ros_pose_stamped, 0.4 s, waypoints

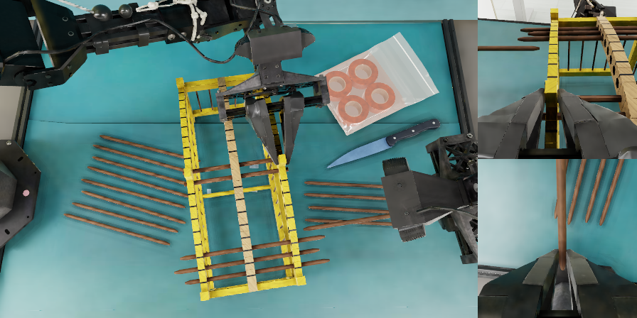R -43 -269 163, 0 -1 -100, 99 15 0, 4. L 24 -50 190, -94 -15 -30, -15 99 -1, 9. Camera -135 6 694, 29 1 -96, 0 -100 -1
right_pose: {position: {x: -0.0428, y: -0.2688, z: 0.1630}, orientation: {x: 0.651, y: 0.759, z: -0.004, w: 0.004}}
right_gripper: {position: 0.0045}
left_pose: {position: {x: 0.0243, y: -0.0499, z: 0.1905}, orientation: {x: 0.058, y: -0.805, z: 0.051, w: 0.588}}
left_gripper: {position: 0.0088}

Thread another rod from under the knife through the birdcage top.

right_pose: {position: {x: -0.0427, y: -0.2627, z: 0.1688}, orientation: {x: 0.653, y: 0.757, z: 0.002, w: -0.003}}
right_gripper: {position: 0.0000}
left_pose: {position: {x: 0.0240, y: -0.0500, z: 0.1788}, orientation: {x: 0.060, y: -0.813, z: 0.048, w: 0.577}}
left_gripper: {position: 0.0000}
